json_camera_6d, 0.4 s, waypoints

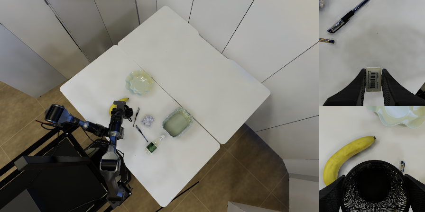R -245 25 1276, 1 -26 97, 100 3 0, 80. L -267 212 1293, 43 30 85, -12 96 -27, 21. Camera 1364, 1 -28 -96
{"right": {"position": [-0.245, 0.025, 1.276], "rotation": [0.025, -0.965, -0.260, 1.000, 0.026, 0.000], "gripper": 0.080}, "left": {"position": [-0.267, 0.212, 1.293], "rotation": [0.895, -0.019, -0.446, -0.116, 0.955, -0.273], "gripper": 0.021}}

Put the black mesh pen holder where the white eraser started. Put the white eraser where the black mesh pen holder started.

{"right": {"position": [-0.239, 0.025, 1.261], "rotation": [0.040, -0.963, -0.268, 0.999, 0.043, -0.003], "gripper": 0.039}, "left": {"position": [-0.271, 0.202, 1.287], "rotation": [0.898, -0.037, -0.438, -0.093, 0.958, -0.273], "gripper": 0.000}}
